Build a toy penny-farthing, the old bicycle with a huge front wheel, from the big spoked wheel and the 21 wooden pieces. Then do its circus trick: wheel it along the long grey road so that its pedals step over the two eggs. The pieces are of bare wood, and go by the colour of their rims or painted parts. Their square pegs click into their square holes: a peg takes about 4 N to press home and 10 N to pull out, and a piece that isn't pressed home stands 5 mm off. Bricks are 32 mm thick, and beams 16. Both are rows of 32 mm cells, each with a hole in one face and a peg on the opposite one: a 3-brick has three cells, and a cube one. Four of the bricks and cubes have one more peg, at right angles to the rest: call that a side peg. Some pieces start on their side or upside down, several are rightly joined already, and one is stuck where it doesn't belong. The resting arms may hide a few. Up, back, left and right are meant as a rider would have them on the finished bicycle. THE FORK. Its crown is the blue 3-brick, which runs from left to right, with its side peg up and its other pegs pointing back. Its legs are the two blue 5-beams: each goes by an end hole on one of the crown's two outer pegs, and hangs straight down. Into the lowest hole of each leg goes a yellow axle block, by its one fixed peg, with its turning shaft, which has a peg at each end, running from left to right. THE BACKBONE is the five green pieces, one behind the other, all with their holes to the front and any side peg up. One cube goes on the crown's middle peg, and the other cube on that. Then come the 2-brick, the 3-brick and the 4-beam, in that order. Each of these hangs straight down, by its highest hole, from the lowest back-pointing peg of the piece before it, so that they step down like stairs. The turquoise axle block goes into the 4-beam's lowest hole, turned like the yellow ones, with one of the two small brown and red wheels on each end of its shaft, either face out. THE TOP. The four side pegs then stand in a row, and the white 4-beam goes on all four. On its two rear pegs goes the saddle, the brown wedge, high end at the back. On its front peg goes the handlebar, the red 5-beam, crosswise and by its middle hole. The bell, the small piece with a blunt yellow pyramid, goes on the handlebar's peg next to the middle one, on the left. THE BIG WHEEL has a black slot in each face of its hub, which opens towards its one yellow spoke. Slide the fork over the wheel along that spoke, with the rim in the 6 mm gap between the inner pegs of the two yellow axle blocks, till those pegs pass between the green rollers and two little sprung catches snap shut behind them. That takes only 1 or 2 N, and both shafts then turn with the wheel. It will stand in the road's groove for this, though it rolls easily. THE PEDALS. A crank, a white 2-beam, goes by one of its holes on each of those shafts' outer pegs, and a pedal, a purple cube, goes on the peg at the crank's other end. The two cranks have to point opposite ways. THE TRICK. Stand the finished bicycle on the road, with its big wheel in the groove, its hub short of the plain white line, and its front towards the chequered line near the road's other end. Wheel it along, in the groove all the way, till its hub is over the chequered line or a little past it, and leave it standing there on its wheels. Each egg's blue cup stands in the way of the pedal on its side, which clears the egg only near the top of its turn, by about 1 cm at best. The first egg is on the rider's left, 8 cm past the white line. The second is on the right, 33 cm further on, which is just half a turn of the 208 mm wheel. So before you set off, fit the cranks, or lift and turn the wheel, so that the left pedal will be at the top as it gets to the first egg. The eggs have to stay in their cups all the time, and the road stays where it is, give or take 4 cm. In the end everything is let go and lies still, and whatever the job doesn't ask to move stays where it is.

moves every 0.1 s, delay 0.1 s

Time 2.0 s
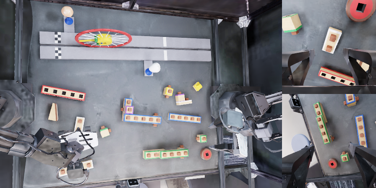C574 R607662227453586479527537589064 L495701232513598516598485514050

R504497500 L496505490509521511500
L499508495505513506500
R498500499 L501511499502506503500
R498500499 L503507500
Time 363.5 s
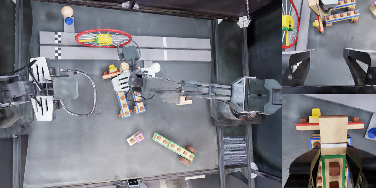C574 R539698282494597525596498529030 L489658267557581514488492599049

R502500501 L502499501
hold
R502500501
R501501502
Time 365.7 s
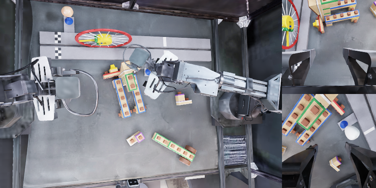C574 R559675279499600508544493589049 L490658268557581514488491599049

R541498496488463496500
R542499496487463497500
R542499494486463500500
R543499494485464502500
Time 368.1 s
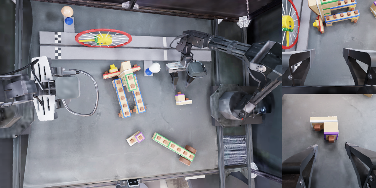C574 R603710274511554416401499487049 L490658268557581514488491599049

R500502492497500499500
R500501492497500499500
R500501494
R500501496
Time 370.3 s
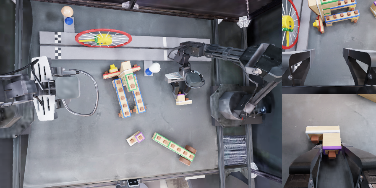C574 R604714264512550414401500486030 L490658268557581514488491599049

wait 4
R501487500 L506504497502505506500
R501474500501501499490 L513508494505511512500
R502460506513506495490 L523513490508518520500
R504453513524510491490 L529515488511523525500
R505456517531515490490 L533517487513526527500
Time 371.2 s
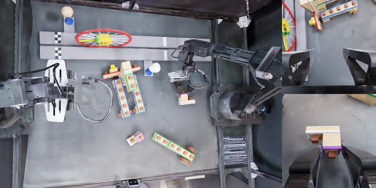C574 R605708264512553416401504488030 L494661267547587512501486599049

R505462517534518491490 L535517486514527527500
R505467517533522494490 L537518485514527526500
R505468517532524497490 L539519484515526526500
R506468519530527500490 L542520484516526526500
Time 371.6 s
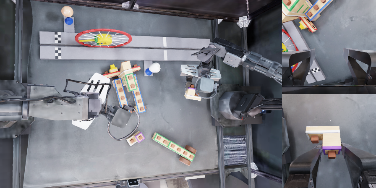C574 R607693272502583445404516521030 L508670262514598516544479587049

R506467519528529502490 L544520482517527525500
R505467519525531506490 L547521482518527524500
R505467518523532508490 L550522481519526524500
R505467518520533511490 L554523480519524523500
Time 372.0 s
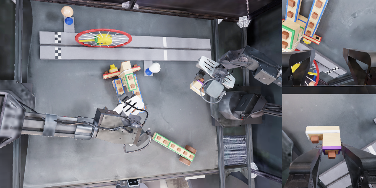C574 R609683278487596474416504554030 L523679257493595532573483566049

R505467518518533514490 L557523478519523521500
R506467518516533517490 L557521478518519517500
R506467517514532518490 L555519479516516512500
R505471515511528517490 L545515484512511507500
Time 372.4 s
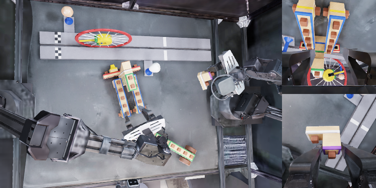C574 R613670284466593509453475585030 L546693250479579558593498536049

R503474513509523517490 L537512488509507503500
R501479510506517514490 L521507499506503500500
R500482509504514512490 L509503506503502498500
R498489506502508507490 L503494506501501497500
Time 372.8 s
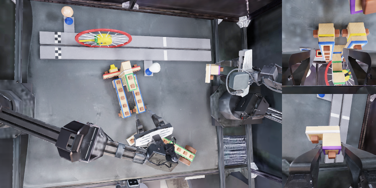C574 R615662288454584528485461591030 L557703247479571567596502527049

R496494504501503504490 L501489504
R495496503 L500485503
R496497503 L500484502
R496498502 L500484502
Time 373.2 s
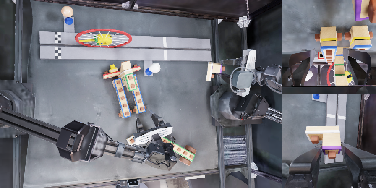C574 R616661289453582531490460591030 L558705248480571568597502526049

R495497503 L500485502
R496498502 L500486501
R498498502 L501490501
R498498501 L500495500
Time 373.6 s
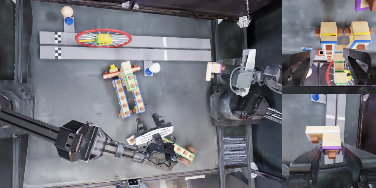C574 R615661289452582531490459591030 L557703248481571568596501526049

R499497501 L500498499
R499498501
R499498501
hold
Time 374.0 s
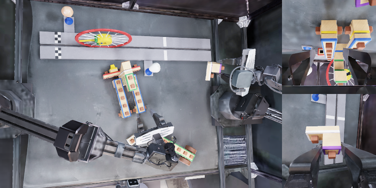C574 R615660289452582531490459591030 L557702248481571568596500527049

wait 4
L499507507
L497514513
L496517517
L495517518
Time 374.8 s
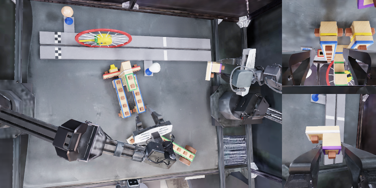C574 R614660289451582531491459591030 L557704250481571568596500526049

L497511511
L499505505
hold
hold
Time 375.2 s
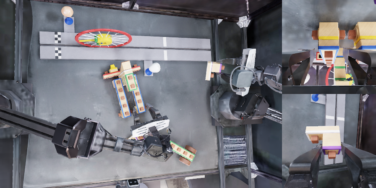C574 R614660289451582531491459591030 L556708254481571568596500527049

hold
hold
L500500500500500501460
L500501500500500501460
L500500500500500501465
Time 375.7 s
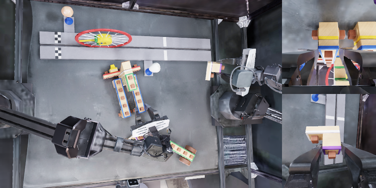C574 R614660289451582531491460591030 L556708254481571568596500527035

L500500500500500500470
L500501500500500500470
L500500500500500500470
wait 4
R492508497505498503490
R484516495509496507490
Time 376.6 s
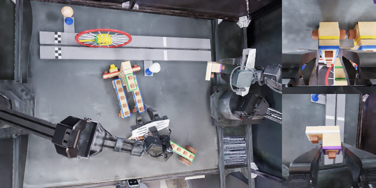C574 R614660290451581532492459591031 L556708254481571568596500527031

R471529488513492512490
R464537486515490515490
R459543481511486516490
R459546477506483515490
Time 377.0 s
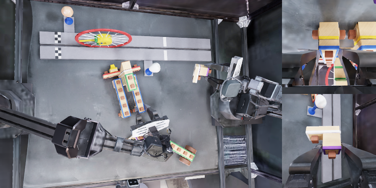C574 R604669286436567538494446584030 L556708254481571568596500527031

R461548475498483512490
R462550472493482509490
R464550473485485508490
R466549476479488508490
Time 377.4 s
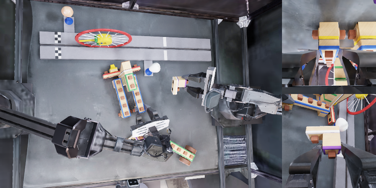C574 R591683278422557524486445583030 L556708254481571568596500527031

R470547476471490507490
R472545475465490505490
R475538478468492504490
R479534482472493503490
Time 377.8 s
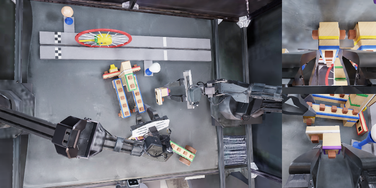C574 R578703269417555492477480595030 L556708254481571568596500527031

R484528486483495502490
R488522492493498502490
R495511495
R498503495
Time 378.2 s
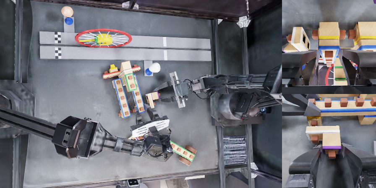C574 R573713266417551478474499597030 L556708254481571568596500527031

R500498495
R501497495
R501497494
R501496494
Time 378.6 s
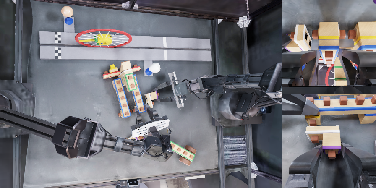C574 R572714266416551478475500597030 L556708254481571568596500527031

R502497495
R502497497
R501497499
R501498499
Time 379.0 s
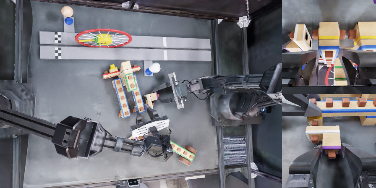C574 R572713265416550478474499596030 L556708254481571568596500527031

hold
hold
hold
hold
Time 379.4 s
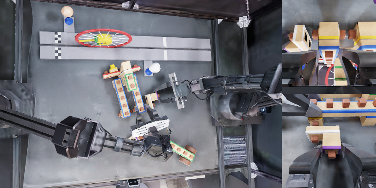C574 R572713265416550478474499596030 L556708254481571568596500527031

R498501500
R496503499499499500490
R495504498
R494506498498499500490
R495505499
R496504501
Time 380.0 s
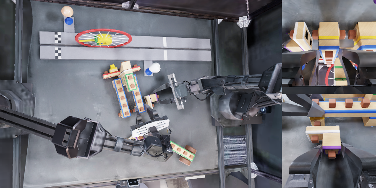C574 R572714263416550476472500596030 L556708254481571568596500527031

R497503502
R498502502
R498502502
R498502502
R498502502
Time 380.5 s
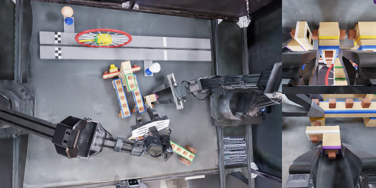C574 R571714263416549476472500596030 L556708254481571568596500527031

hold
hold
hold
hold
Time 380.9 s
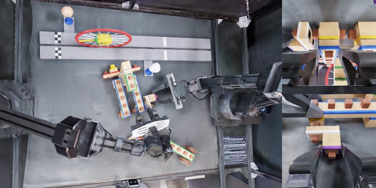C574 R570714264416549475472500596030 L556708254481571568596500527031

hold
R499501501
R499502500
R498501501500500501490
R499501501
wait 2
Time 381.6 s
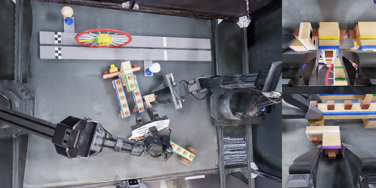C574 R570714264416548475472501596030 L556708254481571568596500527031

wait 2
R499501500
R498501500
R497501500
R497502499500499500490
R497502499
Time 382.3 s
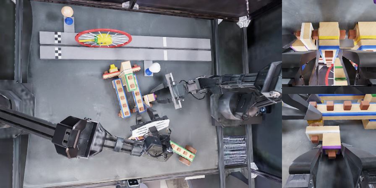C574 R569714264416548475472501596030 L555708254481571568596500527031

R497502499
R498502499
R498502500
R498501500
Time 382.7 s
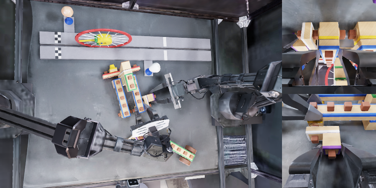C574 R568714264416547474471500596030 L555708254480571568596501527031

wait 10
R499502500
R498502499
R498502499
R498502499499499499490
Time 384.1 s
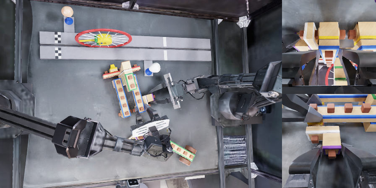C574 R568714263416547474471500596030 L556708254481571568596500527031

R498502499
R498502500
hold
hold
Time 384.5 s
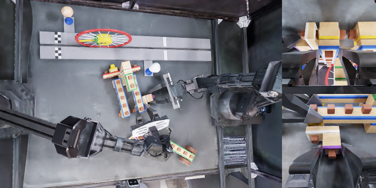C574 R567714263416547473470500595030 L555708254481571568596500527031

R500502499
R500502500
hold
R500502500
R501502499
R500502500
hold
R500502500
R501502499
R498500498499502500490 L505498505501500498490
R495497498499504501490 L509495510502501496490
R493495497498504502490 L513493515504501495490
R492493496498504502490 L516491518504501493490
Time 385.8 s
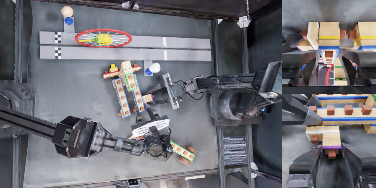C574 R566714263415547475472501596031 L556708255481571568596500527031

R492493496499503502490 L515492518504501493490
R493494497 L515492517504501494490
R493493497 L515492517503501494490
R493493497 L514493517503501494490
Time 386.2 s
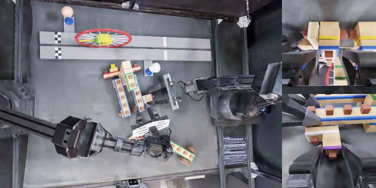C574 R566714263415547477475502597031 L556707255482570569596500526031

R497496497500500501490 L510496512502500496490
R502498498501499500490 L506498507500500498490
R505500499 L501500502499500500490
R508502500501499499490 L497502498498499501490
R508502501 L498502498
R507502500 L498501498
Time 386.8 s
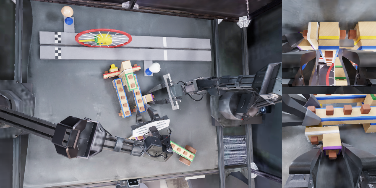C574 R566714263415547477475501597031 L556707255482571568596499526031

R506501500 L499501499
R506501500 L499501499
R506501500 L499501499
R506501500 L498501499
R505502500 L498501499
R503501500 L498501499
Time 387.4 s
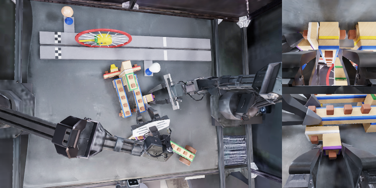C574 R567714263415547477474501597030 L556707255482571568596499526031

R503501500 L498501499
R503501500 L498501499
R502501500 L498501500
R502501500 L498501500
R502501500 L498501499
R502501500 L498501499
R502501500 L498501499
R502501500 L498501499
R502501500
R500501500 L498501499
R498501499 L498501499
R498501499501500499514
R498501499500500499513
R498500499500500499510
R495497499
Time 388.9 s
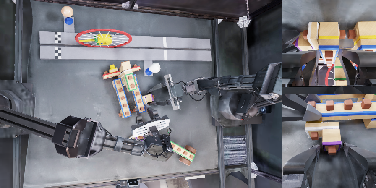C574 R568716263416549477474501597041 L556708254481572567596500527031

R495496499
R495496499
R496496499 L501500501501500500514
R496497499 L500500501501500500512
R507491501 L500500500500500500510
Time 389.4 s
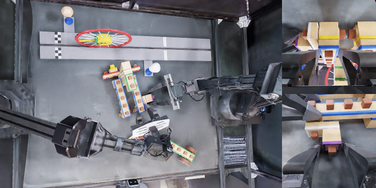C574 R568716263416550477474501597042 L556708254481572567596500527032

R518485504
R521477498501505496508 L503492492
R520472491502510490508 L505482484
R512472476500513487505 L490469478496502500508
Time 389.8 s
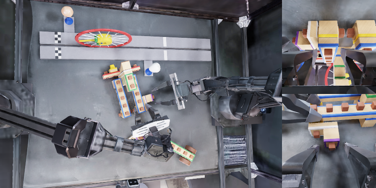C574 R572709264417552481478501598047 L556705253480572567596500528041

R505475468498514486500 L474464477491504501508
R502484464499510483500 L458458482486504498505
R500490462502505480500 L448458489482503495500
R497494462505502478500 L442462494479500490500
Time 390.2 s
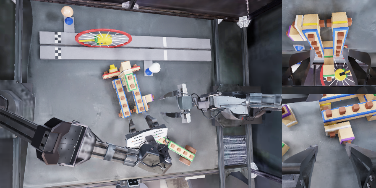C574 R576703253427568492492503600049 L546694246483579559597503523049

R496497461508501476500 L439464494477498487500
R496497462503508475500 L439465493476496483500
R496499463497516473500 L439467493475495481500
R497500465492524473500 L440469494473494478500
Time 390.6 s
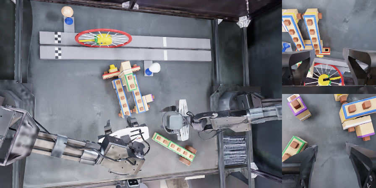C574 R576702241446584500496497600049 L528681243496592539597494524049

R498501467490527474500 L442470494472493475500
R498501469490526475500 L446473494473492474500
R498501469490524475500 L451476494473492475500
R498502473492520477500 L460482494477493478500
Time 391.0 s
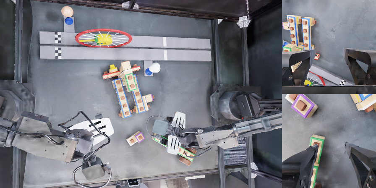C574 R576702229482598503532503595049 L504665239530595505588470537049

R498503475493517480500 L468487496480494481500
R497508484495510488500 L477493496485496486500
R497514491497505494500 L484496496488496489500
R496510496499502498500 L493501497493497495500
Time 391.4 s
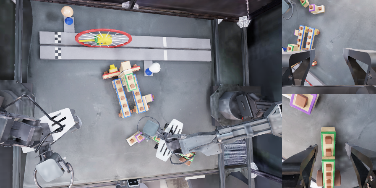C574 R577705222504600498550500587049 L492657238554583487576458549049

R495504499 L500505497496499500500
R495500499 L504507497499499503500
R495499500 L505507498499499503500
R495499500 L505507498500499503500
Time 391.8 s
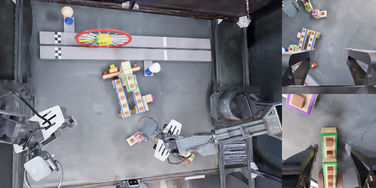C574 R577707221505600498551499586049 L489656238558580484574456552049

R496499500 L505508498500499503500
R497499500 L504506499
L502504499
hold
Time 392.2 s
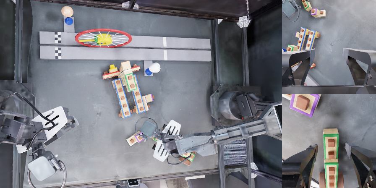C574 R576707221505600497551500586049 L490657237557581484574458552049

hold
hold
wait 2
R501511500
R501521500
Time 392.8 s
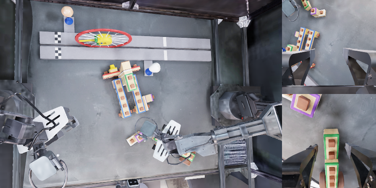C574 R576707221504600497551500586049 L491658237557581484574458553049

R503526500
R505526501
R505518501
R505510501
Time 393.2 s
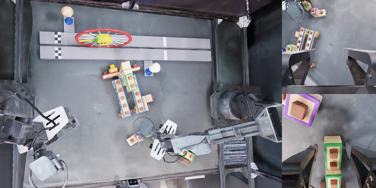C574 R575714221504600497551501586049 L491658237557581484574458553049

R504504501
R504503501
R504502501
R505503501
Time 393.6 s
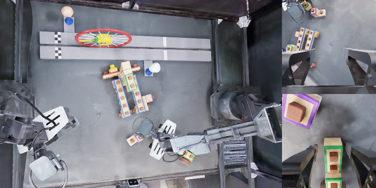C574 R576715221504600497551501586049 L491658237557581484574458553049

R503501501499500500460
R502501500499500500460
R501500500499500500465
R500499500500500500470
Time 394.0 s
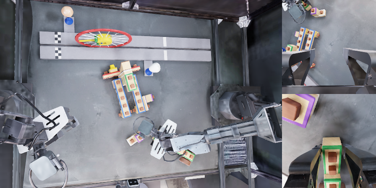C574 R577716221504600497551500586031 L491658237557581484574458553049

R500499500500500500470
R500499500500500500470
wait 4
R500486500
R499474501
R487459515500507501490
